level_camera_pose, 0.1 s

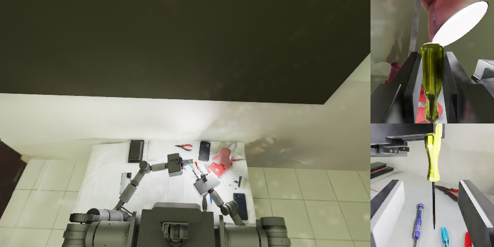R 96 1281 507, -53 6 85, 85 1 53, 36. L 63 1245 551, 98 -10 14, 11 -23 -97, 12. Camera 1435, 1 82 57, 100 -2 0
R524820377447506585585501553036 L516811388598490514511477403012

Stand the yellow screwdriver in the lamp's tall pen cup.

R524820377447506585585501553034 L516811388598488514511476404000
